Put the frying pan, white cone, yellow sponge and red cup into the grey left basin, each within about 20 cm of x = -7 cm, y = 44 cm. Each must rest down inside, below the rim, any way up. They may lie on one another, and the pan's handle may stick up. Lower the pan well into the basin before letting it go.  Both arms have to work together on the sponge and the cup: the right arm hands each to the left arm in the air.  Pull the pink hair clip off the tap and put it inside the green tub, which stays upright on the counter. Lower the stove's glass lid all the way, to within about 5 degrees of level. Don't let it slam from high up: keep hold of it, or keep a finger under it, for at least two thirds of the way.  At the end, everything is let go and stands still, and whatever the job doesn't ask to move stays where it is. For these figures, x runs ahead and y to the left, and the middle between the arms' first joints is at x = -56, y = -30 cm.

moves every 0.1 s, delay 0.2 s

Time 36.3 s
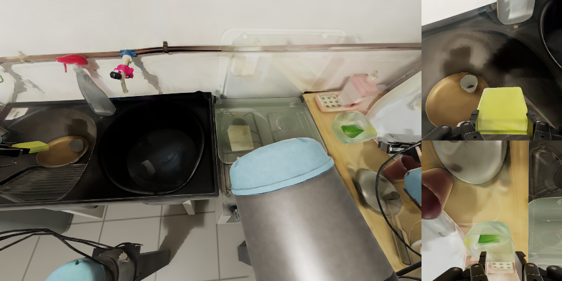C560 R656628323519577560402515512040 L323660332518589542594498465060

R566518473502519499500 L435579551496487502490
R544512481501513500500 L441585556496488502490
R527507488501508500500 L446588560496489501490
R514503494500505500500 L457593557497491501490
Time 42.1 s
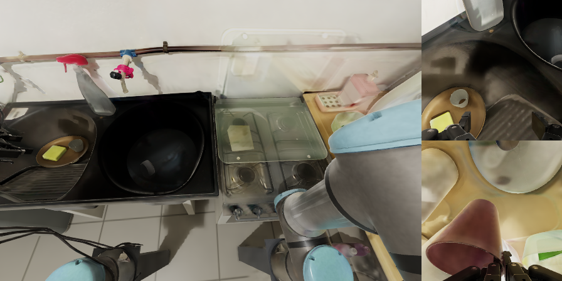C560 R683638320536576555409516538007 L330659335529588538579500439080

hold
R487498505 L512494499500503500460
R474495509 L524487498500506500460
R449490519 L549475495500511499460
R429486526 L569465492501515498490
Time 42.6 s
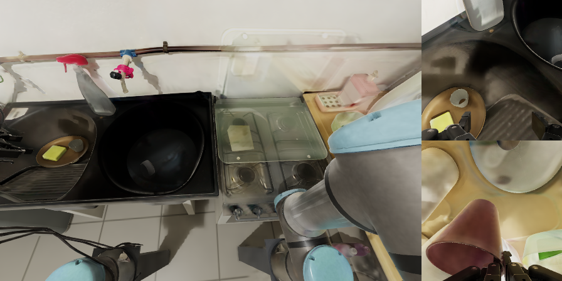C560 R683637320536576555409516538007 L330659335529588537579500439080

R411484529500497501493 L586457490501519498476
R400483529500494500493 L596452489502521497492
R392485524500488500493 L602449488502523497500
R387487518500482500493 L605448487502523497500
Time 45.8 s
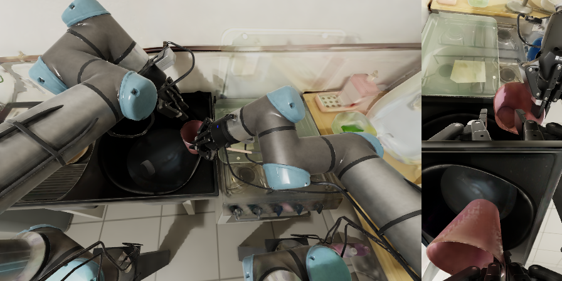C560 R489627319435576510503516401007 L485613341555583491504486401040

hold
hold
hold
hold
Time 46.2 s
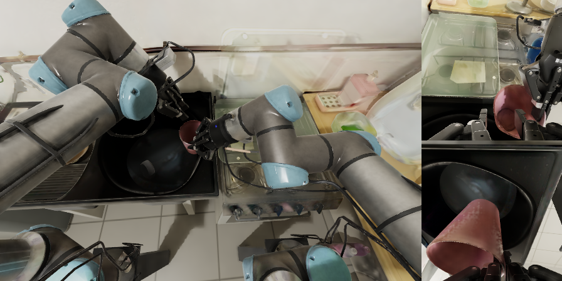C560 R489627319435576509504516401007 L485613341555583490504486401040

hold
L507511500
L515522500
L520533500
L523540500
L520540499
L516538498
L510528497
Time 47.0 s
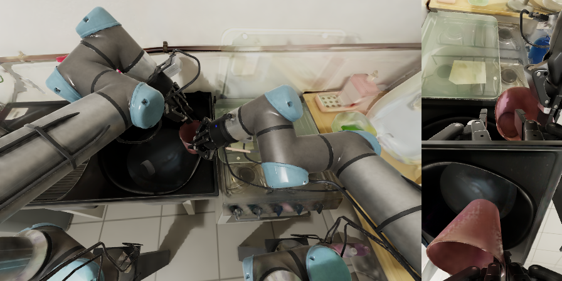C560 R489627319435576509504516401007 L489619341555583491504486401040

L506519498
L503512498500500501460
L502507499500500501460
L501505499500500501460
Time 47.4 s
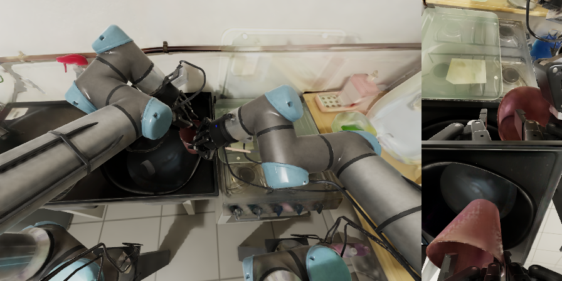C560 R489627319435576509504516401007 L492626340555583491504486401040

L501503499
L501502500499500500476
L501501499499500500492
L501501499499500500493
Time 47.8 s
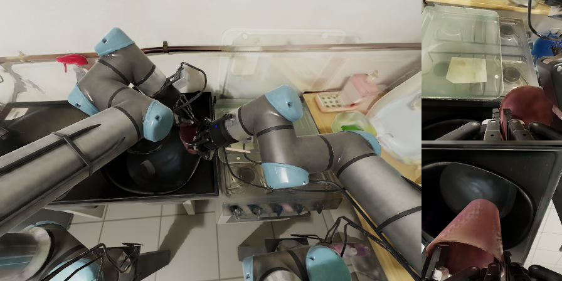C560 R489627319435576509504516401007 L492627340555583491504486401008

L500500499499500500494
L500500499500500500494
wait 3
R499500500500500500529
R499500500500500500529
R499500501500500500529
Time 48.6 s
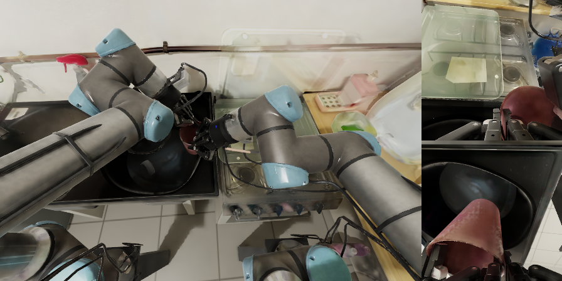C560 R489627319435576509504516401007 L492628340555583491505486401007

R499500501500500500529
R503490500500500500525
R507480499500500500510
R512468501
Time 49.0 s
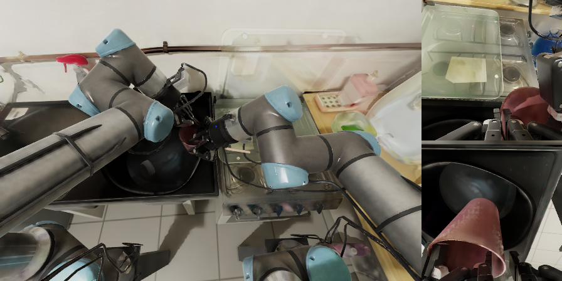C560 R489627319435576509504515401031 L492628340555583491505486401006

R516459504
R519456510 L487500497
R521455515 L474501495
R520460516 L449503490
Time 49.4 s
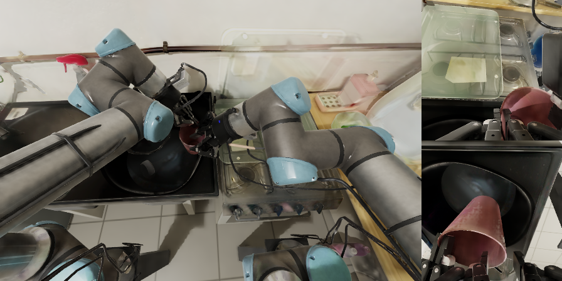C560 R491621319435576509504515401036 L492627340555583491504486401006

R518465516 L428504486
R513475512 L410506486499496500494
R508484508 L399508487499493500494
R505491505 L392510492499488500494
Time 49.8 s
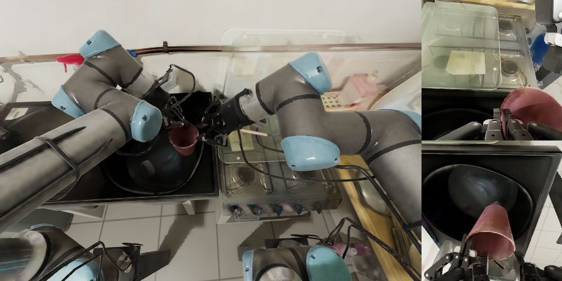C560 R495611323435576509504515401036 L482628338555583491504486401006

R502495503 L388511496500485500494
R494497511499500501519 L386512499500482500495
R486498520499500503519 L385513501500480500494
R471497538497500505519 L385513502500479499494
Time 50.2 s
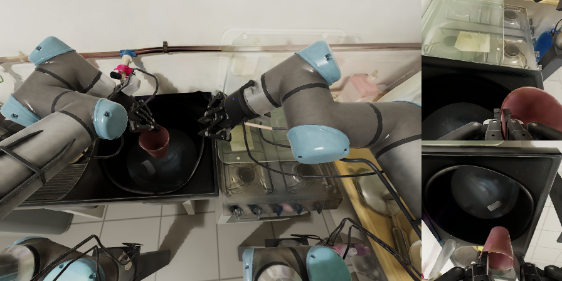C560 R497608324435576509504515401036 L457630336555583495513486402006

R458497553497499508519 L385513503500478499494
R447496567495499510512 L384513503500478500494
R439497575495499511500 L384514503500478500494
R435497581494499512500 L384514504500478500494
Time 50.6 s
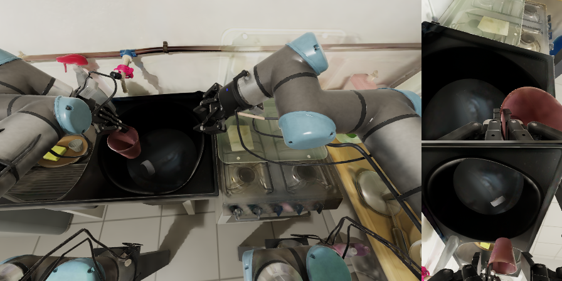C560 R491608332432573507504514401055 L429633337555583505529486405006

R432497583494499512500 L383513504500478500494
R431497585494499512500 L383513504500478500495
R431497585494499512500 L383513504500478500494
R431497585494499512500 L383514504500478500494
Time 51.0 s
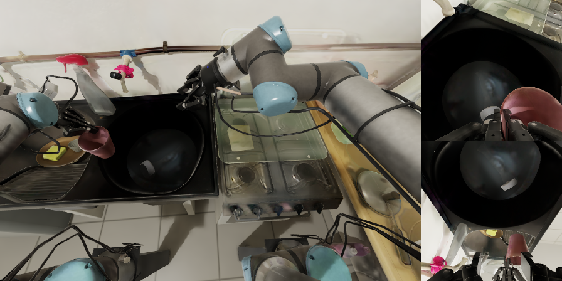C560 R477606351425567504504509401055 L401636339554583515546486412006

R431498585494499512500 L383514504500478500495
R434498581494499512500 L386517505500479500495
R437498578494499511500 L390519507500479500494
R448499564495499509500 L401527512500481500494
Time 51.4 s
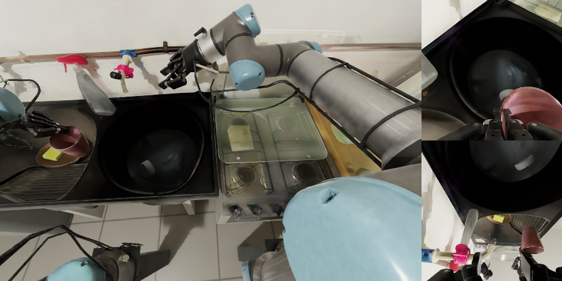C560 R460605372419559500504505400055 L374639340550583524561486422006

R458499551496499508500 L411534517500483500495
R472500533497499505500 L427546524500486500495
R482500520498499503500 L441556530500489500495
R490500510 L459568537500492500494
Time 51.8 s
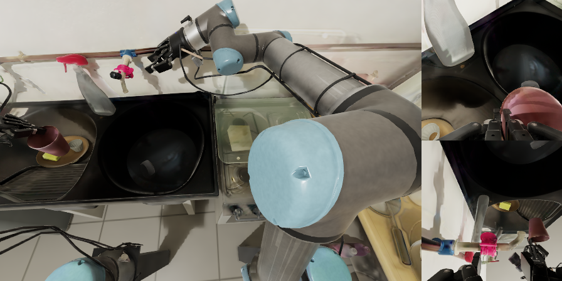C560 R448605389415552497504501400055 L350645343546583532573486433006

R495500505 L473578543500494500494
R497500502 L487588549500496500494
L496594553
L502599553
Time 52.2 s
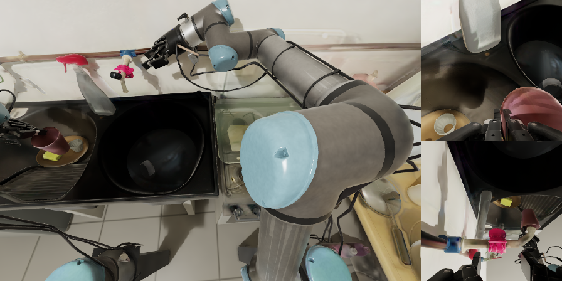C560 R444605392414550496505500400055 L338660351543583535578485439006

L504603551
L504603542
L503602535
L501588525
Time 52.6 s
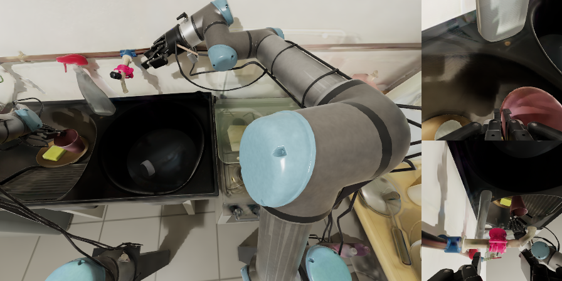C560 R444605393414550496505500400055 L338683364543583536579485440006

L500575517
L500559510
L500547506
L500532503
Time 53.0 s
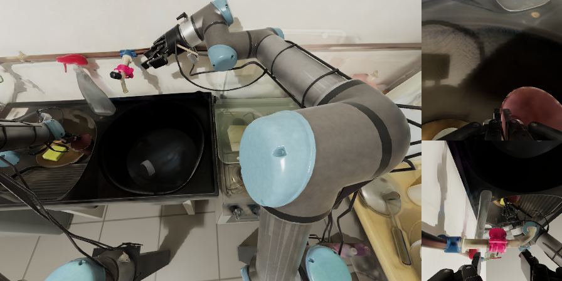C560 R444605393414550496505499400055 L339705371543583536579485440006

L500521502
L499512501
L499507501
L499504501
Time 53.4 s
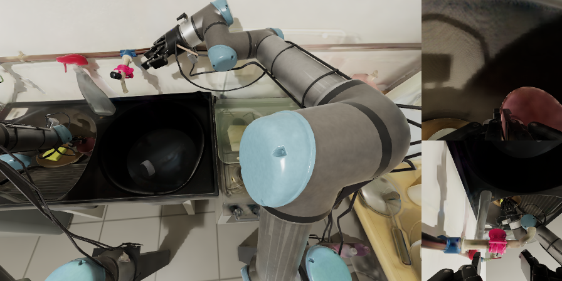C560 R444605393414550495505499400055 L339713372543583536579485440006

L500504500
L500504499
L500503499
R487508499 L500504499500500500530
R474516498 L501504500500500500530
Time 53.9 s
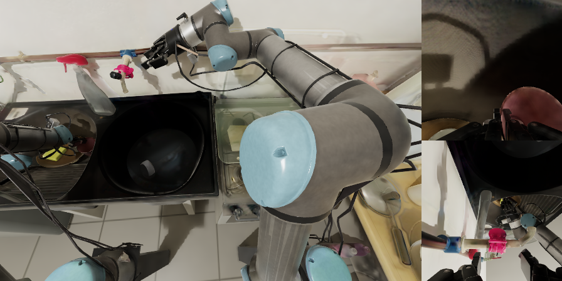C560 R444605393414550496505500400055 L339714372543583536579486440006

R462523498 L501504500500500500530
R455528498 L501504499500500500530
R456527498 L500503500500500500516
R460524498 L500502500
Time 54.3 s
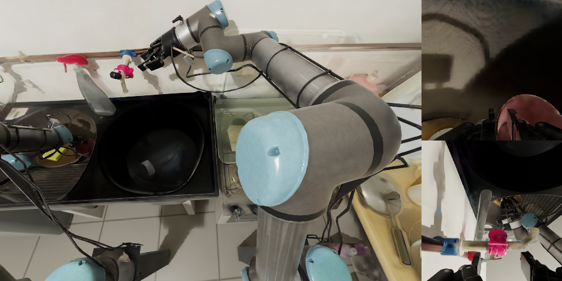C560 R439607392414550496505500400055 L339714372543583536579486440028

R471518498 L497488498
R481512499 L494474496
R489508499500500500460 L485450486498497503540
R494505500500500500460 L476429477496494505540
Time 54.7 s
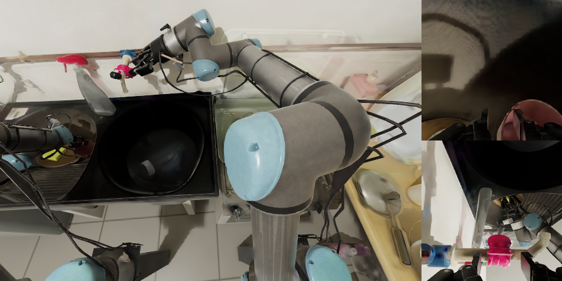C560 R430613392414550496505500400055 L339714372543583536579486440036

R496504500500500500460 L467416464492489509540
R498503500 L460409454490485512540
R498502500500500500460 L456406447488483515536
R499502500500500500465 L454404442487481516520
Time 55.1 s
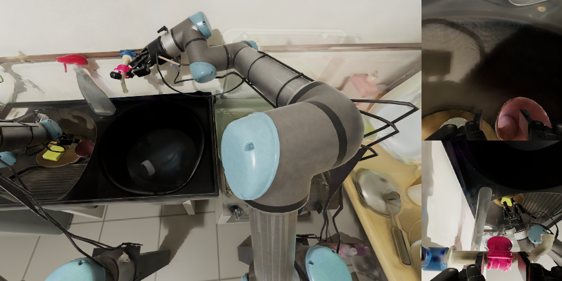C560 R428614392414550496505500400041 L334700367538586535582487444060

R500501500500500500466 L454406442486481516512
R501501500500500500466 L455409442486481516511
R503501500 L463423451489484513500
R504501500 L469436460491487511500
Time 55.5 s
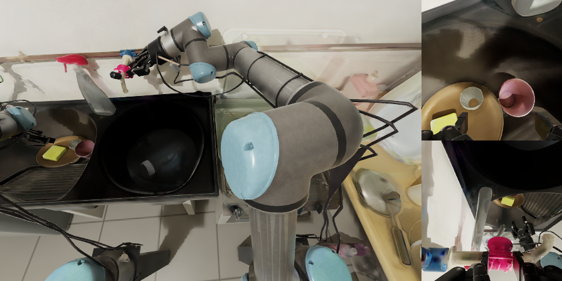C560 R428614392414550496505500400035 L323678355522593530590493457087

R505501500 L479456473494491508500
R506501500 L487472483496495505500
R509501500 L492484491498497503500
R511501500 L496491495
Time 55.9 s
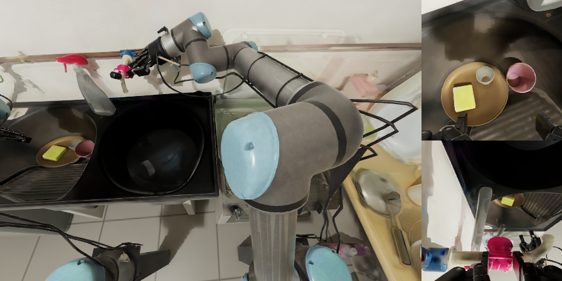C560 R428614392413550496505500400035 L315662345510597524595498468088

R517501501 L497494497
R522500501 L498496498
R533499502 L499497499
R542498502 L499498500
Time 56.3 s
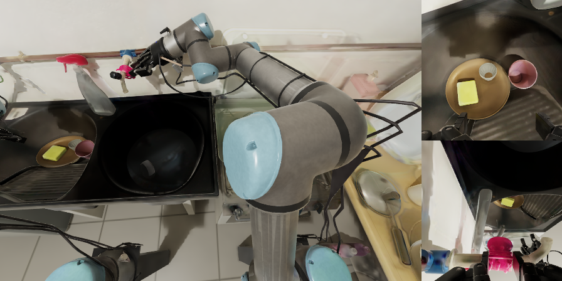C560 R431615392414550496505500400035 L314660343508597523595500470088

R544498502
R542498501
R531498501
R520498500
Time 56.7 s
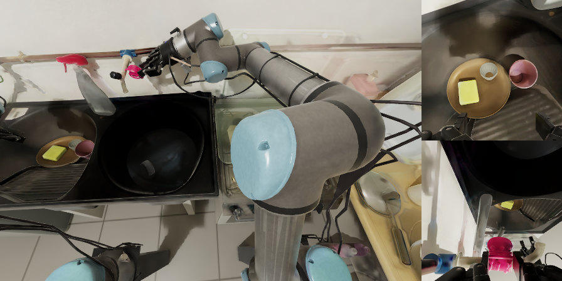C560 R439615393414550496505500400035 L314659343507597523595500470088

R512498500
R507498499
R504498499
R503498499
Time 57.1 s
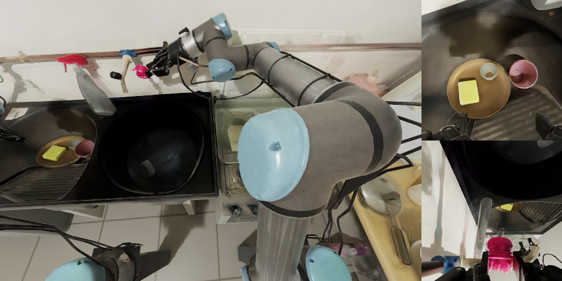C560 R445615393414550496505500400035 L314659343507597523595500470088

R502498499
hold
hold
hold
